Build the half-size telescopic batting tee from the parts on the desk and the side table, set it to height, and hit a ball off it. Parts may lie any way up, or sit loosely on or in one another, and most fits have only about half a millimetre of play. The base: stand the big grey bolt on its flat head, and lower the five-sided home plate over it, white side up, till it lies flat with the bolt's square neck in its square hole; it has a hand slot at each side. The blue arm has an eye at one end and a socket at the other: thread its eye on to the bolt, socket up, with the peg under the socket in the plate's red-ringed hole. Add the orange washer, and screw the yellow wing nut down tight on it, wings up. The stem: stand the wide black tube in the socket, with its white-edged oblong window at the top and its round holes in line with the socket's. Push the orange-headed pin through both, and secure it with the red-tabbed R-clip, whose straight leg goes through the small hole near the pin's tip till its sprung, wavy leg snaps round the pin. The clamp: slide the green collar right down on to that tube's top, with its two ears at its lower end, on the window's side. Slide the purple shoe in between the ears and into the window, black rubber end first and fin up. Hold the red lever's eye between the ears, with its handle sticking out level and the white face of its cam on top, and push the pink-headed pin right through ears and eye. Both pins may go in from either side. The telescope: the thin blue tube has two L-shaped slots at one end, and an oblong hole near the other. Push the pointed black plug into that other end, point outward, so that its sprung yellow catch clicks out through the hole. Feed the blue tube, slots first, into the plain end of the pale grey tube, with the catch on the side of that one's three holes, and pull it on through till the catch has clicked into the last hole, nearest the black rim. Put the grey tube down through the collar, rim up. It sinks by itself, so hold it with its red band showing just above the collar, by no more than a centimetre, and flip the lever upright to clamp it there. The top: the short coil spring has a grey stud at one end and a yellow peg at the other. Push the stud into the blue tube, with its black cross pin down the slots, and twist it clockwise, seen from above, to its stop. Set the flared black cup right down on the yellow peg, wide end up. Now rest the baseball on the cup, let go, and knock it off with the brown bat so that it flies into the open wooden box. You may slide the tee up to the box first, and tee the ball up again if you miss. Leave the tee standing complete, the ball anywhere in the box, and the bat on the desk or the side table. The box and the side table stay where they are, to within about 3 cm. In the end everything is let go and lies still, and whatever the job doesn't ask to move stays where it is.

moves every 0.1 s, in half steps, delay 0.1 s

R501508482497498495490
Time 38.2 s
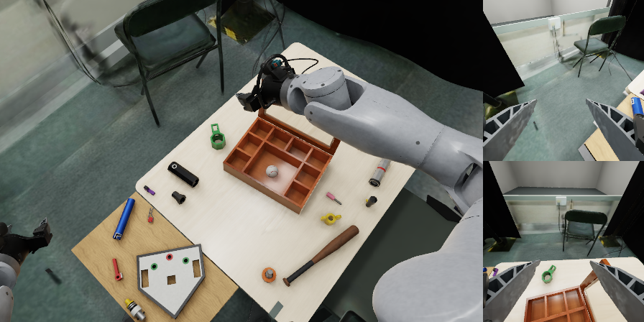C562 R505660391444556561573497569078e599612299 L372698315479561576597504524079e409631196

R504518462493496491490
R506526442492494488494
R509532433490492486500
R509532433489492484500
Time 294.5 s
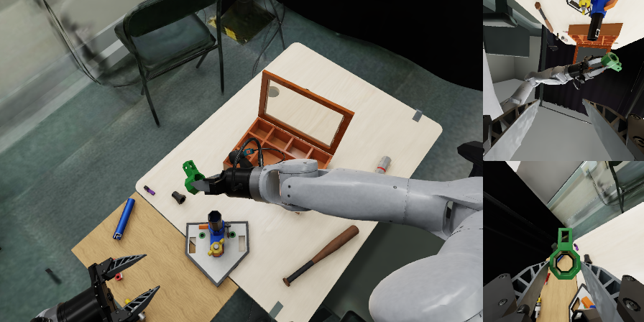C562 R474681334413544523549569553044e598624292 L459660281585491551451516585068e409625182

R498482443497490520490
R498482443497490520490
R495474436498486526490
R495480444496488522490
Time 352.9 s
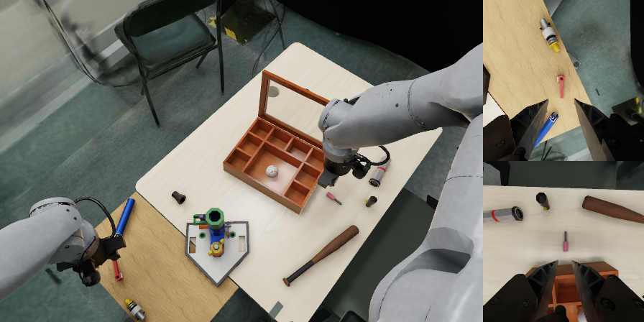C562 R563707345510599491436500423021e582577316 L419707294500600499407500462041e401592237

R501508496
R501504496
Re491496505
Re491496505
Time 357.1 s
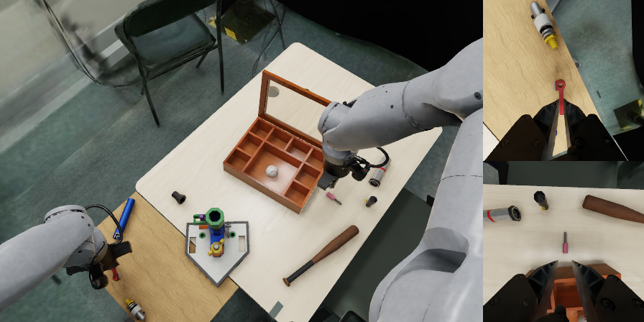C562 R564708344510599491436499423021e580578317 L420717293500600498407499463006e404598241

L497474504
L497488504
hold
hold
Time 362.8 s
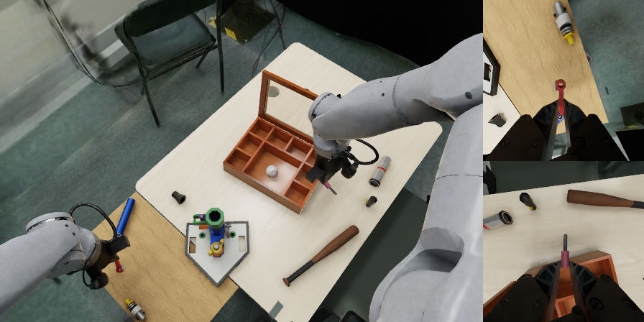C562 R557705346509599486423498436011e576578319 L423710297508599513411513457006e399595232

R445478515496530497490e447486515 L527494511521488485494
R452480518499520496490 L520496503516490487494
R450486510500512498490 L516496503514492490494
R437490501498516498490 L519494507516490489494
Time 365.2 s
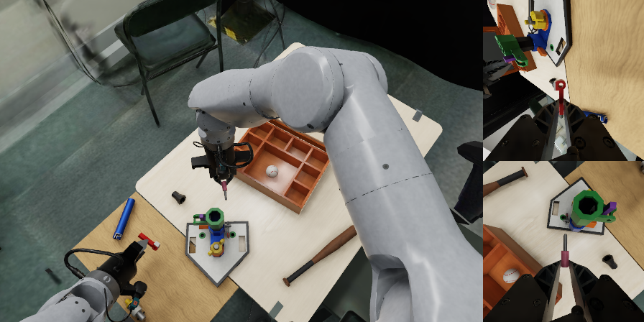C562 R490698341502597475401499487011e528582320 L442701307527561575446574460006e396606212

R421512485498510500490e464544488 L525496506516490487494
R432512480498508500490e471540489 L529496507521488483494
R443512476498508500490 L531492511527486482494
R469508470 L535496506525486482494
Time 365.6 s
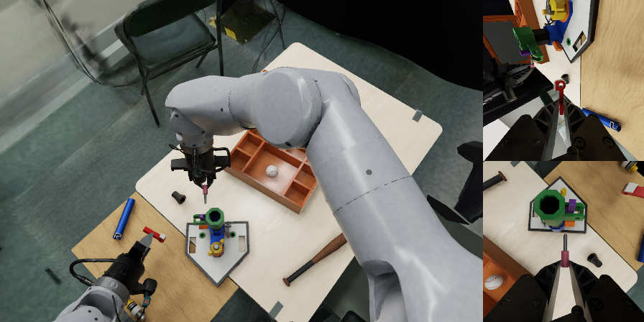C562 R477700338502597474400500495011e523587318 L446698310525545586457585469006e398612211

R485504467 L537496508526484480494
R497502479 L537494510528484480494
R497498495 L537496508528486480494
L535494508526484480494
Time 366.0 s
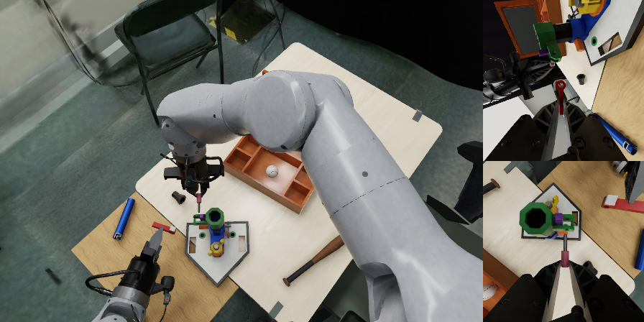C562 R474701333502596474400501495011e521588317 L453695312519522595472595484006e404623212

L535496510525484482494
L537494510527484482494
L535494510528484480494
L535494510526484480494
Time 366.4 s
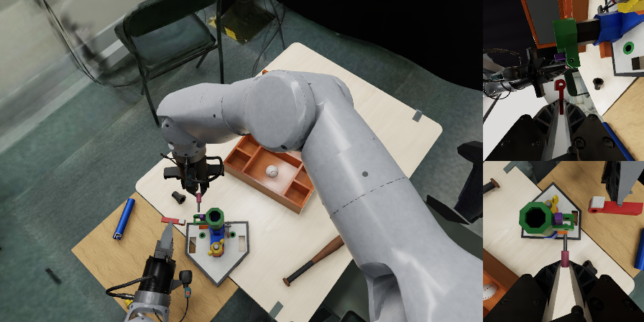C562 R474701334502597474400501495011e521587317 L458692315510500600485599501006e413636213

L533496510523486484494
L525498506516492489494
L520504503512492490494
L515504505514492490494
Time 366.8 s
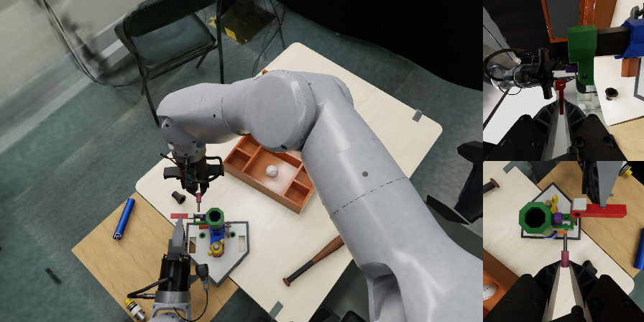C562 R474701334502597474400500496011e521587317 L463691317501485599495599515006e424645214

L518506503510494491494
L508512499
L504514499
L502516498
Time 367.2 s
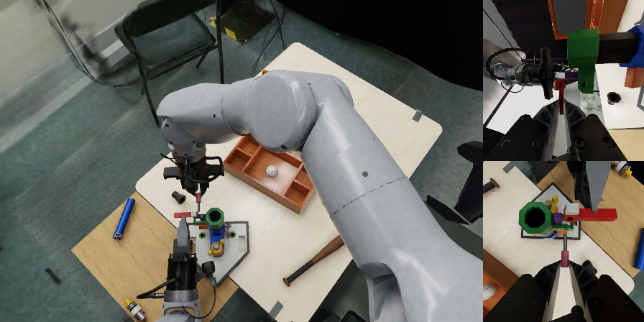C562 R474701334502597474400500496011e521587317 L465692318496479598498598521006e430649215

L504516499
L504510499
L504504499
hold
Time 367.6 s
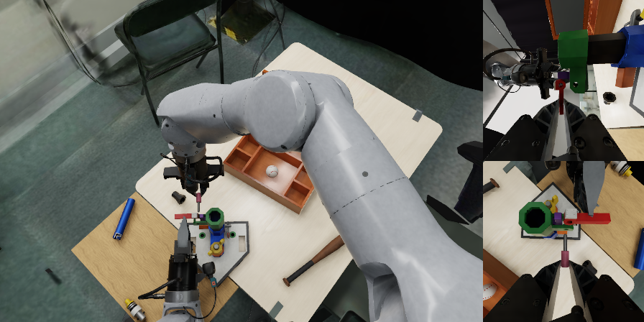C562 R474701334502597474400500496011e521587317 L465694318496479598498598521006e431650216

hold
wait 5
L500506498
L501512496
L500510498
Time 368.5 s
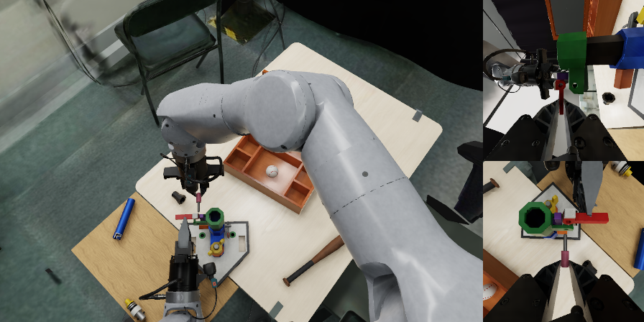C562 R474701334502597474400500495011e521587317 L465695318496479598498598521006e432650216

L500506500498500500494
L500504500
L500504498
L500506498
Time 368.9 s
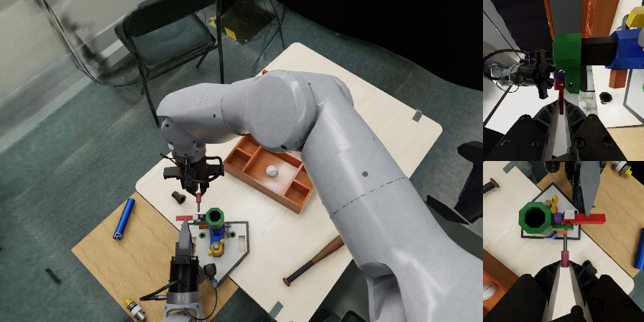C562 R474701334502597474400500495011e521587317 L465696317496480598498598520006e433651216

L501504496
L501502496
L501502496496500499494
L501502496
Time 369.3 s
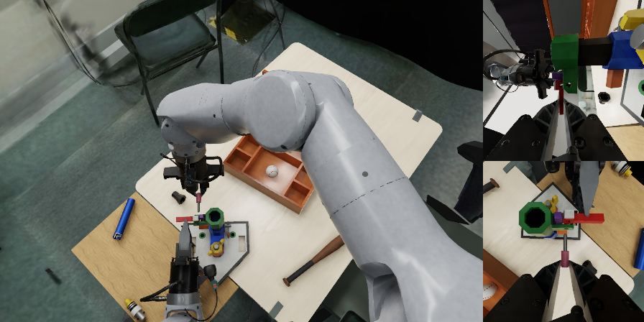C562 R474701334502597474400500495011e521587317 L466697317496480598499598520006e433651215

L498502498494500501494
L498504500490500500494
L498504500490500500494
L498504498492500501494
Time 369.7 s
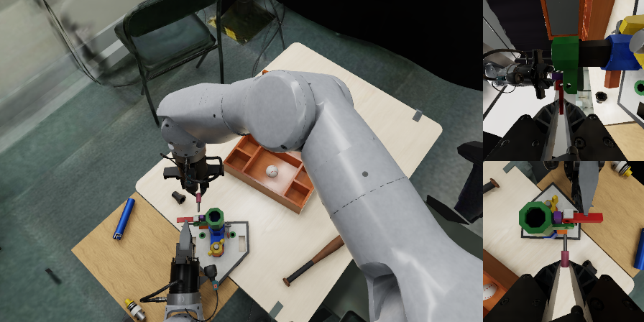C562 R474701334502597474400500495011e521587317 L466697317496485599499599515006e431650215

L498504500490500500494
L498504500490500500494
L498504500492502501494
L498502500492502501494
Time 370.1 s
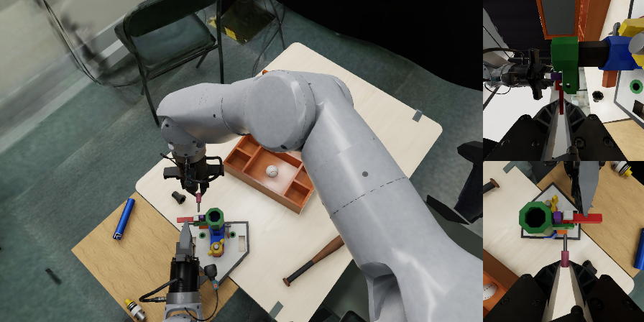C562 R474701334502597474400500495011e521587317 L466697317496491600500600509006e428648214

L498502500492500501494
L498502498492500501494
hold
hold
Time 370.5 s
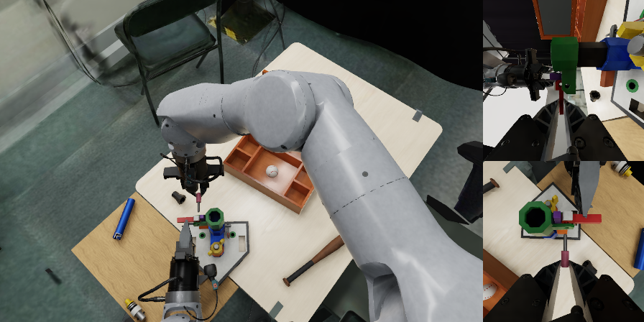C562 R474701334502597474400500495011e521587317 L466698317496496600500600504006e426647214

hold
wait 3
L498504500498496502494
L496508499496494501494
L500508500496494499494
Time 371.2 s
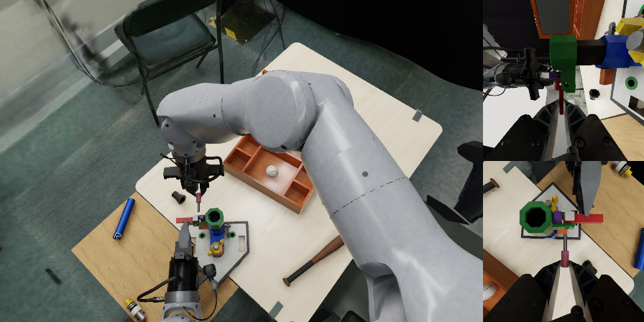C562 R474701334502597474400500495011e521587317 L465698317495498600499600502006e426647214

L504506501496494497494
L506506501
L506504501
L504502503
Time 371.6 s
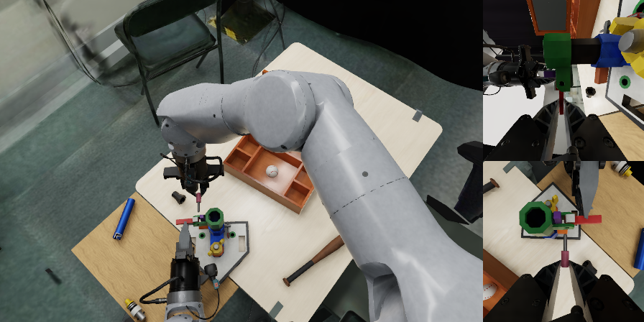C562 R474701334502597474400500496011e521587317 L465700316492500600499600500006e427647214

L506500503
L506500503
L504500501
L504498501
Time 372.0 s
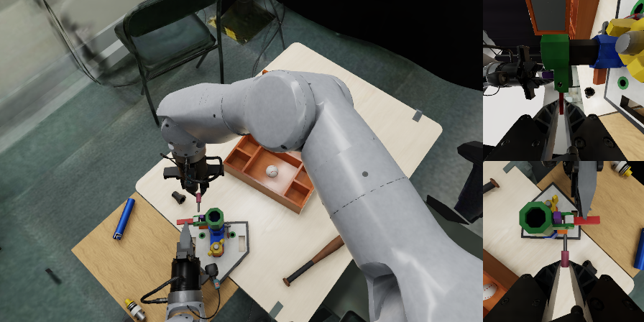C562 R474701334502597474400500496011e521587317 L465700316491500600499600500006e427648214

L504498503
L504498503
L504498503
L504498503
L502498500
L502498500
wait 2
R499500496
R496500489500496500490
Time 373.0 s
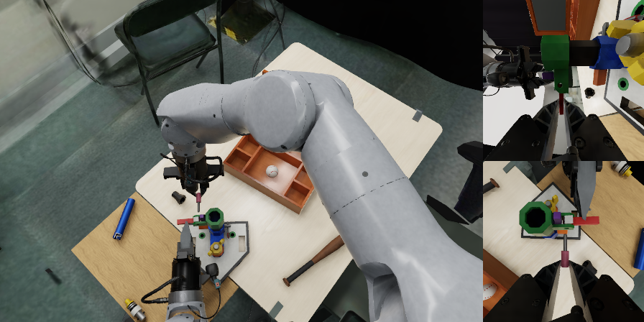C562 R474701334502597474400500496011e521587317 L465700317491500600499600500006e427648214

R496498487
R496498489498496500490
R499500494
R499500494
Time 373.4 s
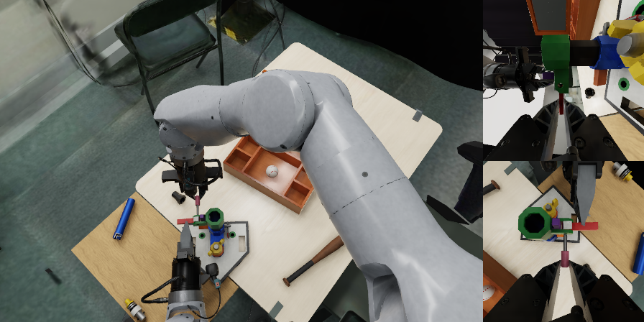C562 R473700332502596474400500493011e520587317 L465700317491500600499600500006e427648214

R501500492
R502500490
R501500492
R501500494
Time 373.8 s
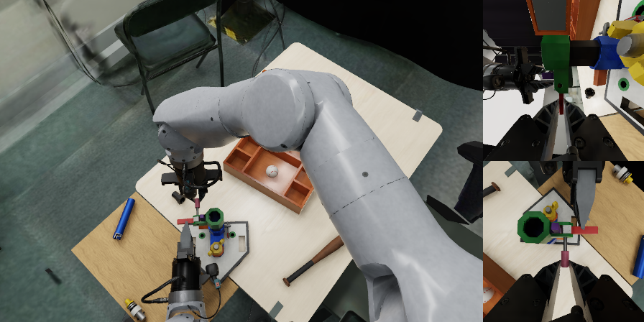C562 R473701330503596473400501493011e520586317 L466700317491500600499600500006e427648214

R501500496
hold
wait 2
R501498496
R501498492
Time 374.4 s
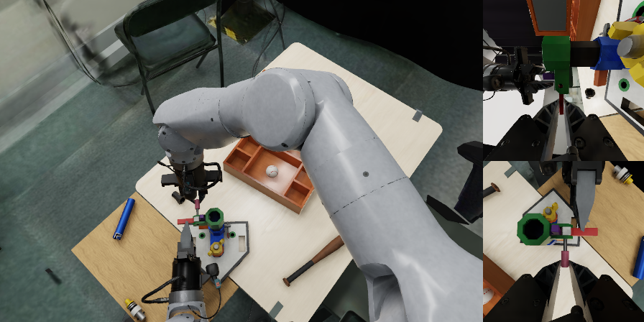C562 R473701329503596473400501493011e520586317 L466700317491500600500600500006e427648214

R502498488500498502490
R500498488
R502498490
R502498490
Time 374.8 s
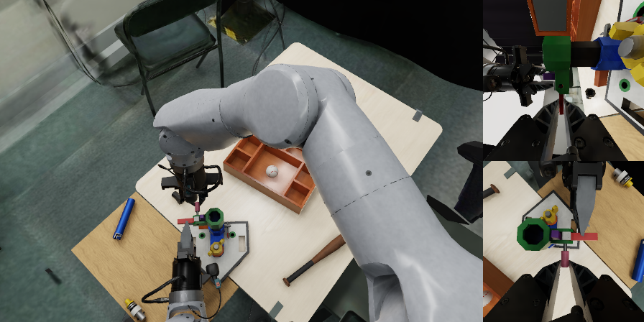C562 R473701327502596474400500492011e521584317 L466700317491500600500600500006e427648214

R502498488
R500498488
R500498490
R500498488
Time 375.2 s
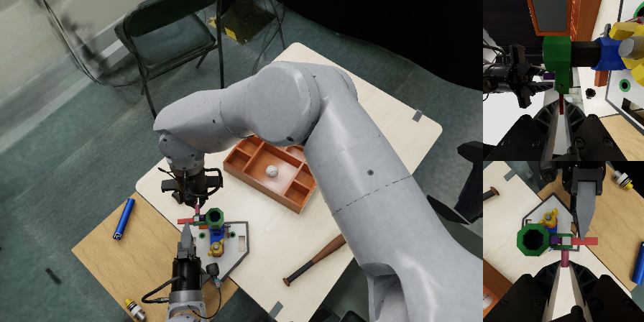C562 R474700326502596474400500492011e521583317 L466700317492499600500600500006e427648214

R500498490
hold
hold
hold
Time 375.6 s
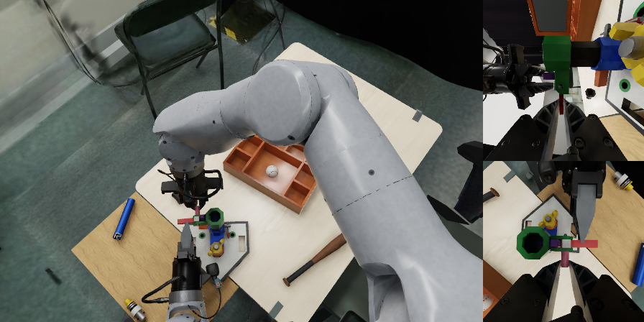C562 R474700325502597474400500492011e521583317 L466700317492500600500600500006e427648214

hold
R498500498500500500514
R500500498500500500514
R500500498500500500511
R501502504
R501502506
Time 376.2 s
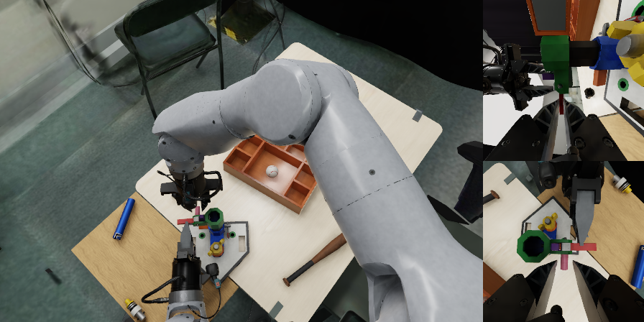C562 R473700323502596473400500492024e521583317 L466700317491500600500600500006e427648214

R501502506
R501502506
R503502505
R504502503
hold
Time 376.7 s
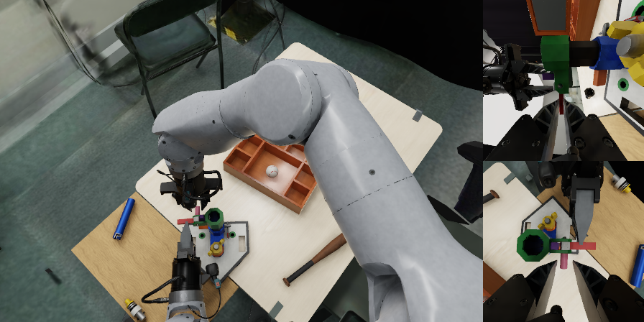C562 R473700324502596473400499492024e521583317 L466700317491500600500600500006e427648214

R501502504
R501502504
hold
L500500500500500500514
L500500500500500500514
L500500500500500500511
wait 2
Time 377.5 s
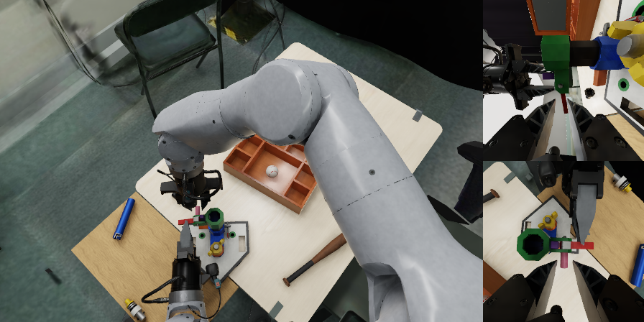C562 R473700324502596474400500492024e521582317 L466700317491500600500600500018e427648214

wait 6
R499484504 L501500484
R499468508 L503500468
R519454518502496502500 L497504457495496495535
R539448521500494502500 L492506454490494490535
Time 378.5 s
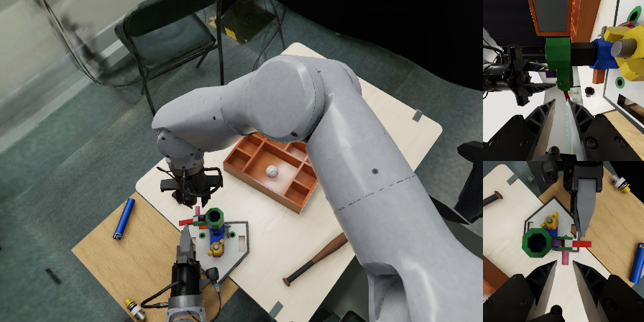C562 R474697325502597474400500492024e522580318 L466700313491500600500600500024e427648212

R559466520500494500500 L482506475486490485522
R568488518502494500500 L476506498485488483505
R576500509500492500500 L476502510485488483500
R552498507 L485500508490494488500
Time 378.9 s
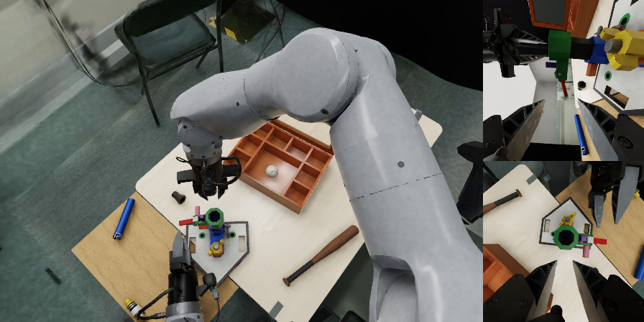C562 R486692329503597475401500486024e530574319 L462701309485511598511599491052e424646207

R550498506498496500500 L482498509492494488500
R559500508498494500500 L478504510488490486500
R575500511498494500500e559494510 L475500514487488484500
R550498506e545496508 L484498509491492490500
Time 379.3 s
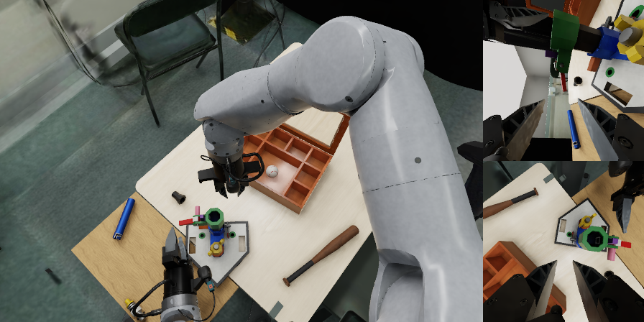C562 R498693330505597475402500481024e537572321 L459702311481521596521596483052e422645207

R548498504500496502500 L482496511491494490500
R559500508500492502500 L480504511486492485500
R574502509498494500500 L473498516487488484500e495496493
R550500506 L482498509491492490500e499500492
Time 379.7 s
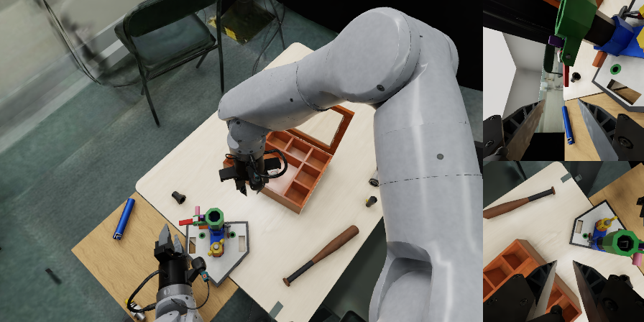C562 R510694332506597475403500477024e546571322 L455703313477531592531592477052e420643207

R548498504500496500500 L483500505492492488500
R559500508500492502500 L481506505486490485500
R574502509498492502500 L476500512487488484500
R550500506 L484498511491492490500
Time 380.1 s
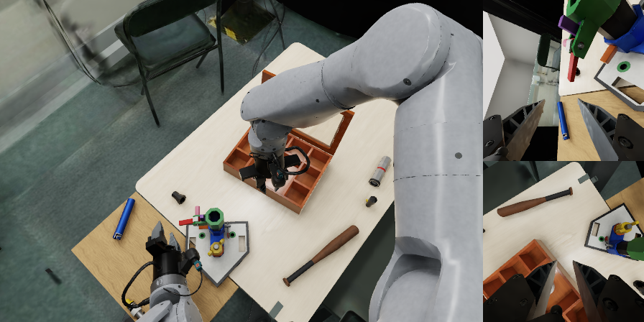C562 R522694334507597475404500471024e554570322 L452703314475541588542586472052e420643206

R548500504500496500500 L482498511491492490500
R559500508500492500500 L482502511488492486500
R572502506498494500500 L475496516489490484500
R548500504 L480498511492492488500
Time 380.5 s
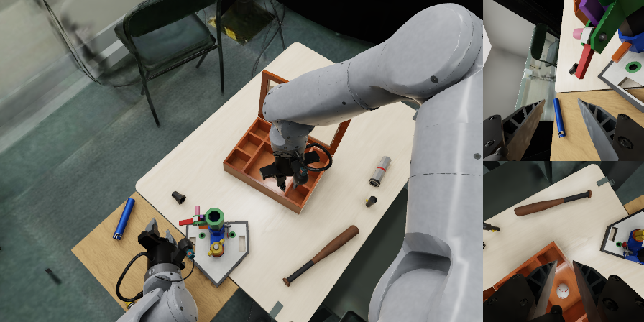C562 R534695336509597476406500467024e562570321 L448704316474550582551580468052e419642207

R546500504500496502500e544504491 L482498509491492490500
R560500506500490502500 L480502509486490485500
R570504506500490502500 L477496516487490484500
R546502504 L484494513493494491500
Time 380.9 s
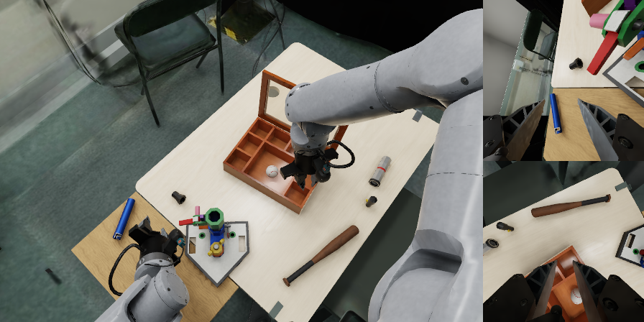C562 R546696337510597476408500461024e571571319 L444705317474560576561571465052e418641209

R546502502498496502500 L484496511491492490500
R560502504498490500500e526496490 L482504509486490485500
R574504507500490500500e529496487 L477496518489488484500
R548500506500494500500 L484498511492492488500
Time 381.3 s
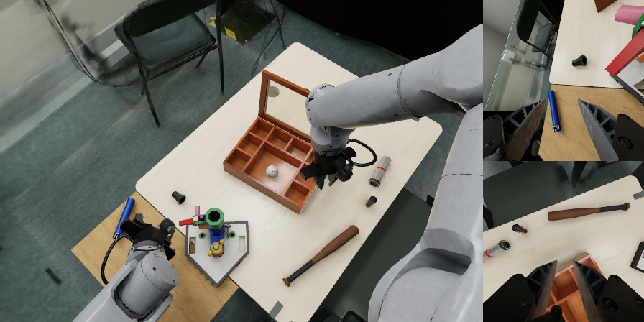C562 R557697338512596476411500455024e578572317 L441705319476568569569562463052e417640211

R548502504500492500500 L484498511492494488500e488486520
R560506504500484500500 L482502511488492486500e486482524
R573508500500484500500e514492490 L471498515488490486500
R547504500500492502500e492484499 L480498511491492490500
